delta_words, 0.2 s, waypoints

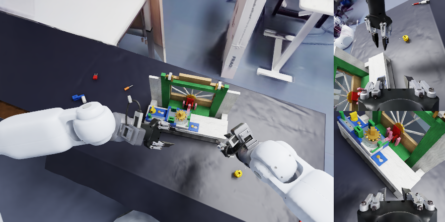R 204 742 249, -14 86 49, 81 -19 56, 36. L 26 675 231, 68 72 11, -32 44 -84, 43. Camera 898, 0 90 44, 100 0 0

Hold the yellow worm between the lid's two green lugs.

R right 42 down 9 near 44 tipnear 11 ccw 6 tipright 6 close 1 L left 1 down 1 away 2 tipaway 0
